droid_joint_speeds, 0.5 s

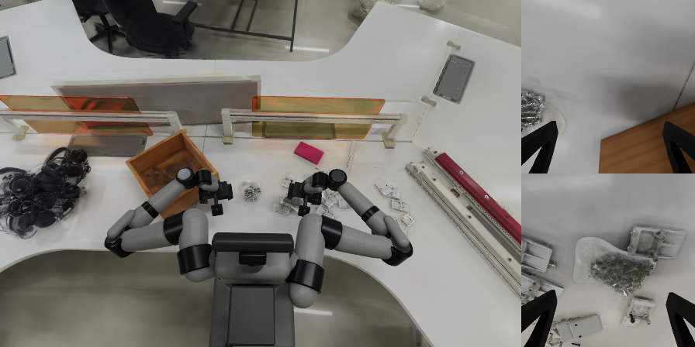R joints 1 80 -1 -141 -23 -44 -82, 315 -196 131, 0 6 -100, 17 98 6, 89. L joints -6 69 -14 -142 -28 -37 -94, 309 160 127, -4 -1 -100, -20 98 0, 87. Camera -163 -9 1229, 48 -1 -88, 2 -100 2

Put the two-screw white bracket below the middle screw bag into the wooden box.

[-0.07, 0.97, -0.29, 0.22, 0.25, 0.84, 1.00, 0.10, -0.37, -0.87, -1.18, 0.16, -0.84, 1.77, -0.11, 0.20]
